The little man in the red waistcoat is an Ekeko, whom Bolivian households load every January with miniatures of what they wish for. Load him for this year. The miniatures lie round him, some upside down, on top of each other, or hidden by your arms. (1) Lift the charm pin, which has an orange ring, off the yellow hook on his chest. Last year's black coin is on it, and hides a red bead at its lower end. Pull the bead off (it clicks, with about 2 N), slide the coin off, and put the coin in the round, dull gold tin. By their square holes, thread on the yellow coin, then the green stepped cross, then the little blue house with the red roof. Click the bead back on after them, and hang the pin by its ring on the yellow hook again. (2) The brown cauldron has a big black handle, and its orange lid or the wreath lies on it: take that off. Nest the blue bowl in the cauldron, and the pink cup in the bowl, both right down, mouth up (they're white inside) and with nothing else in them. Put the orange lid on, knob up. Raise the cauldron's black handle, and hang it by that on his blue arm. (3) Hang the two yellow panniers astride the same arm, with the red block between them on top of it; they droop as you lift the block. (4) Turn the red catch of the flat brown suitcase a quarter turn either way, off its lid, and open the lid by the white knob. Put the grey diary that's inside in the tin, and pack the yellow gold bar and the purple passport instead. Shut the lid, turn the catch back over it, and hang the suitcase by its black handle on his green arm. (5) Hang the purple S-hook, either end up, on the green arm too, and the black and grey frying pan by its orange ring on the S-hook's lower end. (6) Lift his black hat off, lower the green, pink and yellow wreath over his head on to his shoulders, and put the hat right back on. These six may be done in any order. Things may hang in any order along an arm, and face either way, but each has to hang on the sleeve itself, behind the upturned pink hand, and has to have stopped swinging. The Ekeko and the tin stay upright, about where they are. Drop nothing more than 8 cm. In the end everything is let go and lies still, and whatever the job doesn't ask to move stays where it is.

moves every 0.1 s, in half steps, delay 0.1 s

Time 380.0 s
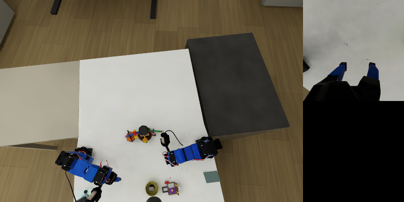C571 R514719255498600499596502527013 L449699235504600497415505552045

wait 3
R496474500
R494450499500500504490
R490448496497498508490
R489458498497500508490
R491476499499500506490
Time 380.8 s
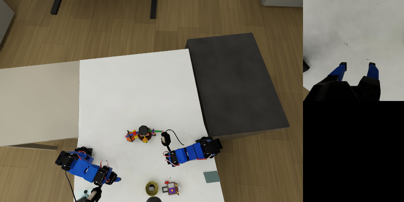C571 R516713256503600501596497528013 L449699235504600497415505552045

R492488497499500506490
R494492499
R496492500
R494492499
R496494500
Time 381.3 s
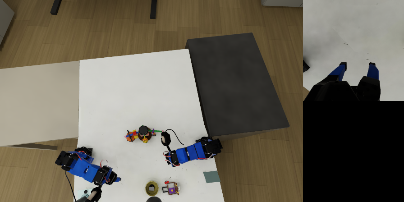C571 R516712256502600500596498528013 L449699235504600497415505552045

R496496500
R496496500
R498498499
hold
hold
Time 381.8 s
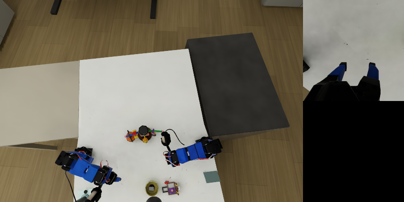C571 R515711255500600500596500528013 L449699235504600497415505552045

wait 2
R498500487501484498490
R498502473502468497490
R497502467501460498490
R496500469501460498490
R496498469501462498490
R495498466500460500490
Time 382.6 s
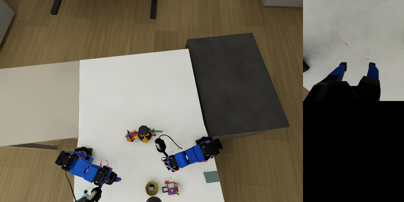C571 R513710249500600500585500553013 L449699235504600497415505552045

R497500467500460500490
R497500467501462498490
R499500467501460498490
R501498465500460500490
R503500464501460498490
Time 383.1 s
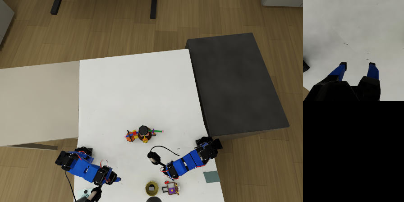C571 R511710240499600500560500580013 L449699235504600497415505552045

R506500464501460498490
R508500465500462500490
R507500466500462500490
R509502466501460498490
R511502467501460498490
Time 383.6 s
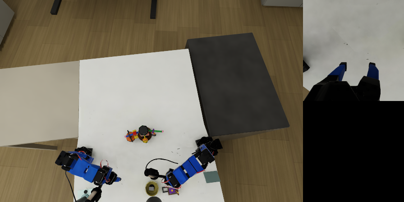C571 R512709230499600501525500597013 L449699235504600497415505552045

R513504468501460498490
R513504468500462500490
R515504469500462500490
R514504473501466498490
R510504480501476498490
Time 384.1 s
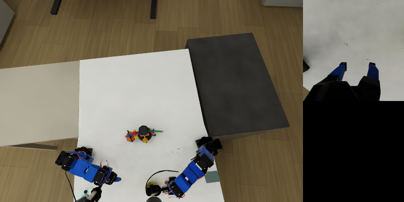C571 R514709222499600501494499600013 L449699235504600497415505552045

R506512490501488498490
R506516494501494498490
R505518496501494498490
R505518496501494498490
R507520497501494498490
